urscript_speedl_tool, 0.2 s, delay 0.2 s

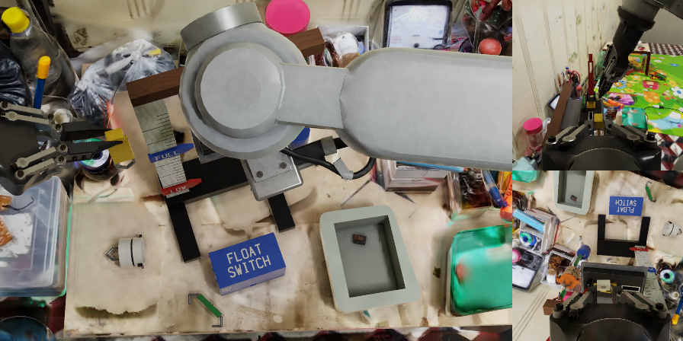R -3 713 335, 1 93 36, -93 14 -34, 19. L -154 672 295, 86 42 29, 32 0 -95, 12. Camera 1148, 0 93 36, 100 0 0

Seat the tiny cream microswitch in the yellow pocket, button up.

speedl(in_tool([-0.008, -0.006, 0.016, 0.03, -0.01, -0.01]), a=5) # right
rq_move(255) # right
speedl(in_tool([0.000, 0.000, 0.000, 0.00, 0.00, 0.00]), a=5) # left
rq_move(255) # left
